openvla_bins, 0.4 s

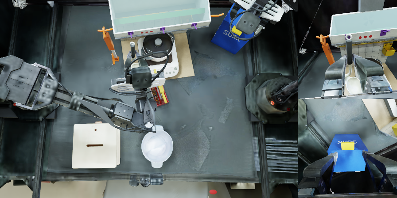R 310 -254 721, -5 24 97, -86 -50 8, 55. L -46 -133 647, -16 -94 29, 99 -14 10, 9. Camera 870, 0 -20 -98

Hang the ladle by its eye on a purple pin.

128 128 128 128 128 128 222 127 123 127 125 137 128 0
